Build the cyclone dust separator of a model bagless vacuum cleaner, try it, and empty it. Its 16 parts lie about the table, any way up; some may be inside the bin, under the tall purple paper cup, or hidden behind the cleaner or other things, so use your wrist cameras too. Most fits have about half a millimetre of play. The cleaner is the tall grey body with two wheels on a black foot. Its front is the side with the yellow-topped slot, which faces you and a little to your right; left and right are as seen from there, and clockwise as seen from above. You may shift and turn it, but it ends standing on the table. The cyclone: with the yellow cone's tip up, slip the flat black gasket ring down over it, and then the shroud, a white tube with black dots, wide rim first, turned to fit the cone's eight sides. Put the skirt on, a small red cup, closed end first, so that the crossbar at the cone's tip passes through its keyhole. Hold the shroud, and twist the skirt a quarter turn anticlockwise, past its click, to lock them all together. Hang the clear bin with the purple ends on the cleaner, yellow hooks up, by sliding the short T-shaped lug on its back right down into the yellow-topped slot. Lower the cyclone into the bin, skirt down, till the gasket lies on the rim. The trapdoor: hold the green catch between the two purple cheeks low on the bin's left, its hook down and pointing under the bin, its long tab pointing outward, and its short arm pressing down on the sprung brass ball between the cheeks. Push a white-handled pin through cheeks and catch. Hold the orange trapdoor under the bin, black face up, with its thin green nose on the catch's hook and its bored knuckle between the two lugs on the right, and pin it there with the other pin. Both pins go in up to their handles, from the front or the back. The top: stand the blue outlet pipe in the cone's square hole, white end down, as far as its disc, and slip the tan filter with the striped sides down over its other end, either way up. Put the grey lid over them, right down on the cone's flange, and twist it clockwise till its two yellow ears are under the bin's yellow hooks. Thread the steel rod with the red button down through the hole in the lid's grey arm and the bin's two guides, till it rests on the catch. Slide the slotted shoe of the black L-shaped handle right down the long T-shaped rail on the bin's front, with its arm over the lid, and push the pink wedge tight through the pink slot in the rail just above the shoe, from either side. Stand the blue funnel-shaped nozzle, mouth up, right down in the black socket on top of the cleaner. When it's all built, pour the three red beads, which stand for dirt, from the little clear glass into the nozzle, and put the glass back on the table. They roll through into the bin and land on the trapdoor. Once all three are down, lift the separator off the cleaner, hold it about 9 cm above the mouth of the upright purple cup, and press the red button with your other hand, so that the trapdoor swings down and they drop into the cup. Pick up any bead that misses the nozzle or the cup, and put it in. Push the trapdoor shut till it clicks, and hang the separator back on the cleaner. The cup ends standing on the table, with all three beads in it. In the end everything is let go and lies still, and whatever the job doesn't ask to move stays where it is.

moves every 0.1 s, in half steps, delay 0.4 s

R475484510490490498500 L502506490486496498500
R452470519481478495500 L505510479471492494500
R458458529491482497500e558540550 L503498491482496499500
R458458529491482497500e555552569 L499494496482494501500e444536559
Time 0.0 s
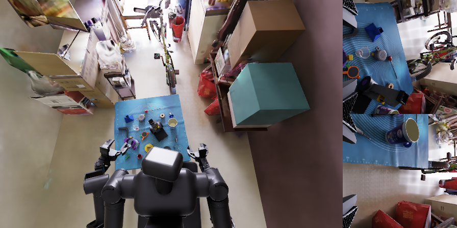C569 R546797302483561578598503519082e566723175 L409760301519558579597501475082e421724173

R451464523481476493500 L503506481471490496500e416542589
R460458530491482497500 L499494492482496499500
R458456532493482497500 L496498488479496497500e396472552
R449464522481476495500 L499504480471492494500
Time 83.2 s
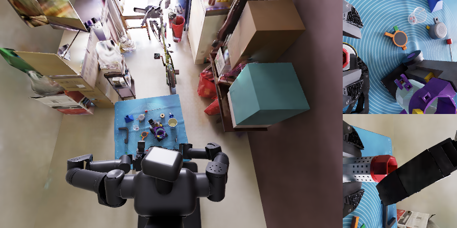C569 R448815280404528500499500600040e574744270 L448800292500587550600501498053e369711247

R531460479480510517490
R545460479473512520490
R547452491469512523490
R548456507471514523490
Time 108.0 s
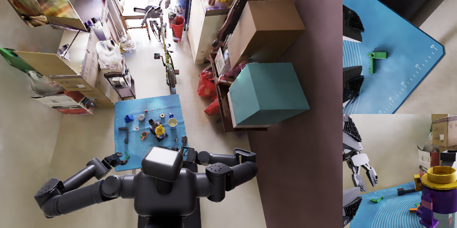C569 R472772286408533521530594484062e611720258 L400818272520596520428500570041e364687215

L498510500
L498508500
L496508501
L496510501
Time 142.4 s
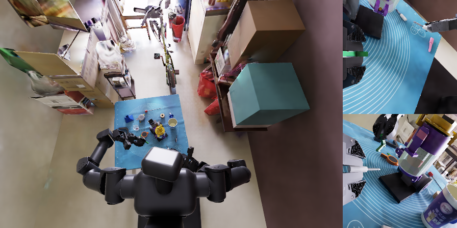C569 R493813290425540552560575528010e604733247 L441814303568573489442544432009e381730247

R467494523487496532490 L510492502526528508492
R469498525486498530490 L513490504527528506492
R471498524488498530490 L510492502527528506492
R473498524487496532490 L510492501526528508492
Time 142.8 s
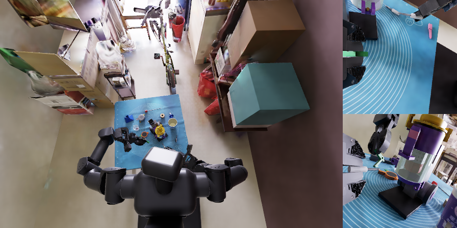C569 R485810293416526547539590520010e600737249 L442813304561578490427551453009e381730247

R478500528487496532490 L512492502526528508492
R480500531486496530490 L514492502525528506492
R491504520492498515490 L512494502525528506492
R499504510 L512494502526528508492
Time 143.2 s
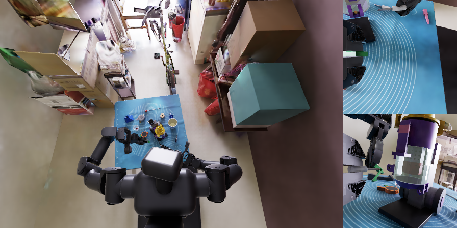C569 R478809297410509543515598510010e593741252 L444812304555583493417552479009e381730246

R502502502 L512494500526526508492
L514494500525528506492e485484494
L510496499526528508492e481478497
L509496503526528510492
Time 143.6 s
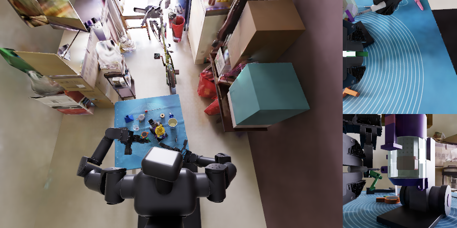C569 R475809301409497541498600502010e586745255 L446812305549587499413549506009e381730245

L512496500526528508492
L510496501526528508492
L510498499524528509492
L512498498524528509492
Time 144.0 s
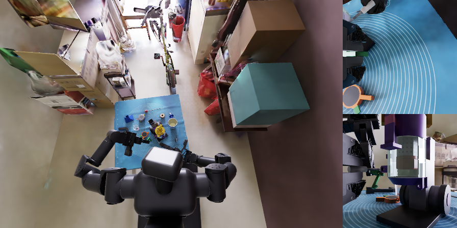C569 R475809301409497541498600502010e586745255 L448811305544590506414540531009e379728244

L512498498526528508492
L510498499526528508492
L510498497524528509492
L510498499523528507492
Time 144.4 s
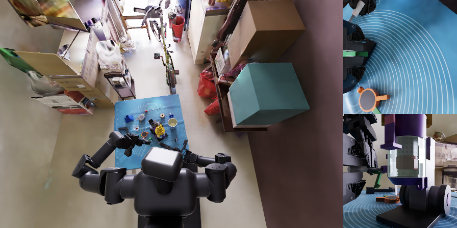C569 R475809301409497541498600502010e586745255 L450811306540590514420527554009e377726243

L510498501523530507492
L508498501524528509492
L508498499515516506492
L505498495504506501492
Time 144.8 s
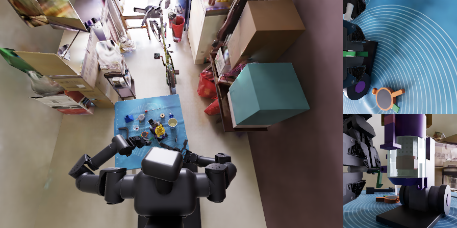C569 R475809301409497541498600502010e586745255 L452811307539589523432511572009e375723242

hold
hold
hold
hold
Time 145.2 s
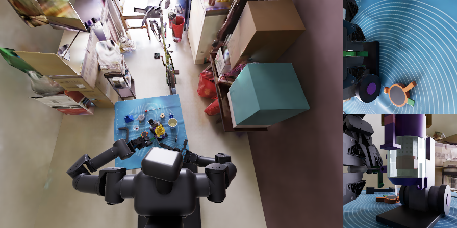C569 R475809301409497541498600502010e586745255 L453811308538588529443498582009e373720241

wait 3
L502500502
L505500503
L509502503
L507502503
L507502503
L507502505
L507502505
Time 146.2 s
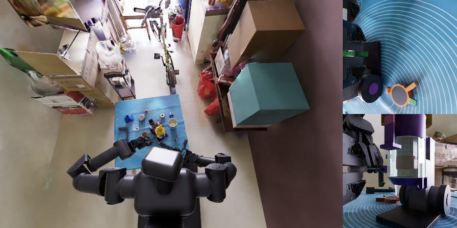C569 R475809301409497541498600502010e586745255 L454810308539587529443498582009e373720242

L505502505
L505502503
L507502503
L504502501
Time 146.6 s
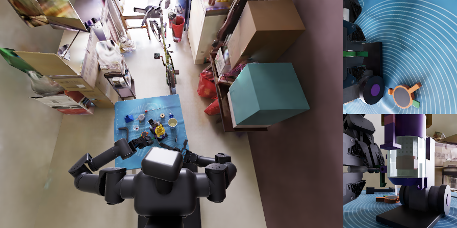C569 R475809301409497541498600502010e586745255 L456810309539587529444498582009e374722243

hold
hold
hold
L502502502
